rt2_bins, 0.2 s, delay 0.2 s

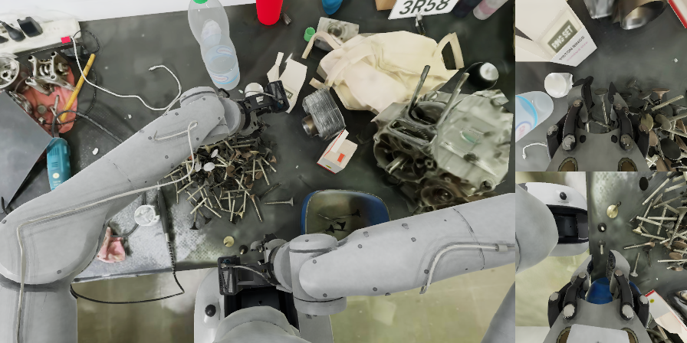R 204 -24 110, 1 34 -94, 100 0 1, 24. L 552 -68 56, 23 -52 -82, -97 -22 -14, 24. Camera 289 -30 755, 17 -1 -99, -10 -99 -1

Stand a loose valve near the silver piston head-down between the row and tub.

0 128 128 128 128 128 128 204 128 128 129 128 129 129 255
